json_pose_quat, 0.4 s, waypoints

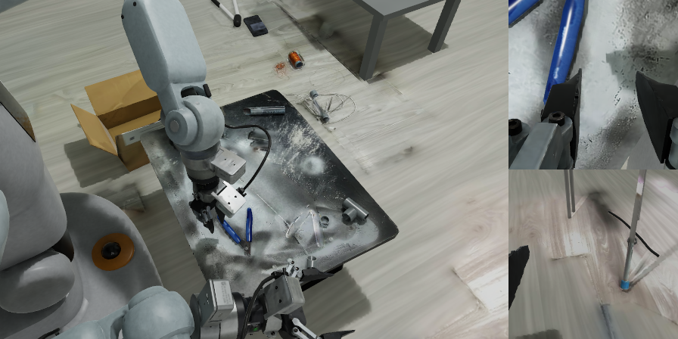R 418 -392 448, 92 -28 -27, -29 -96 -1, 92. L 331 -86 318, 1 -9 -100, -93 -38 3, 31. Camera 171 -535 1096, 31 55 -78, 87 -50 0
{"right": {"position": [0.418, -0.392, 0.448], "rotation": [0.085, 0.787, -0.120, 0.599], "gripper": 0.092}, "left": {"position": [0.331, -0.086, 0.318], "rotation": [0.035, 0.829, -0.557, 0.029], "gripper": 0.031}}

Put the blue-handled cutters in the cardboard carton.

{"right": {"position": [0.419, -0.393, 0.448]}, "left": {"position": [0.357, -0.070, 0.313], "rotation": [0.066, 0.751, -0.654, 0.069], "gripper": 0.032}}
